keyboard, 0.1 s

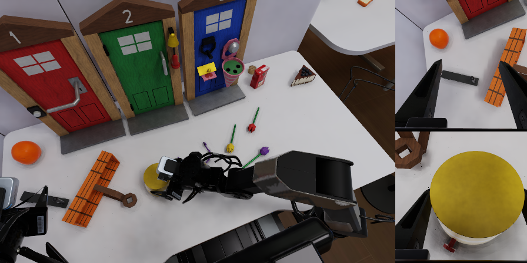R -115 632 194, -84 50 20, 24 1 97, 83. L -322 410 100, -31 51 80, 91 39 11, 62. Camera 677, 0 88 48, 100 0 0

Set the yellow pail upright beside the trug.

R> s1 x41
